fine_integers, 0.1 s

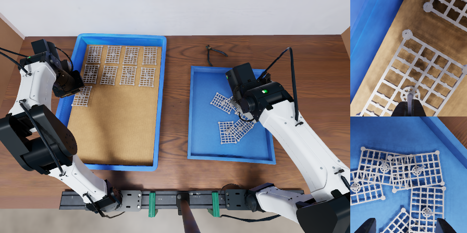R 311 -227 192, 36 -38 -85, -72 -69 0, 37. L 409 419 119, 20 11 -97, 44 -90 -1, 3. Camera 55 28 794, 34 0 -94, 0 -100 0
31056,-22669,19199,26065,-11129,7272,3656,40876,41891,11942,-29816,-6948,-3368,288

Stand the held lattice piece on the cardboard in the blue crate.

32002,-23253,15500,22383,-15439,8019,3758,40794,41779,10668,-29692,-6952,-3247,0
